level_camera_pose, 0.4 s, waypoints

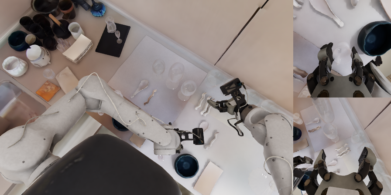R 307 755 218, -38 65 66, 87 0 50, 109. L 160 898 28, 40 92 2, 3 0 -100, 52. Camera 955, 0 97 26, 100 0 0
R577689304462565566587500550109 L540725257540592502503500400052

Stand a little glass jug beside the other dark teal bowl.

R577689304462565566587500550110 L540725257540592501503500400074
